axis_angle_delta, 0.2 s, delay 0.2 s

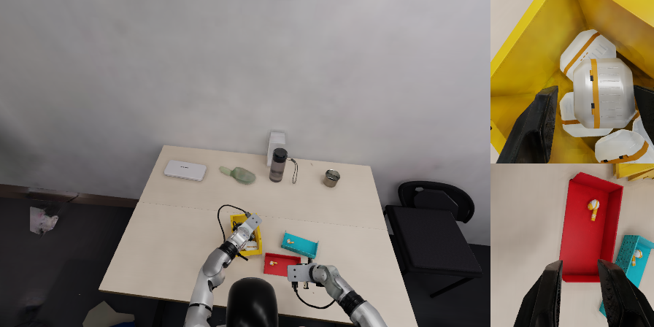R 245 -172 116, 31 42 -85, 93 4 36, 27. L 437 8 49, 57 -17 -80, -61 -74 -28, 57. Camera -85 33 1073, 66 -1 -75, 3 -100 3

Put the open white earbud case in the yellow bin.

right gripper: 2.6
left position: -0.7 0.4 4.2; rotation: 0.74 -0.56 0.36 0.4; gripper: 5.7
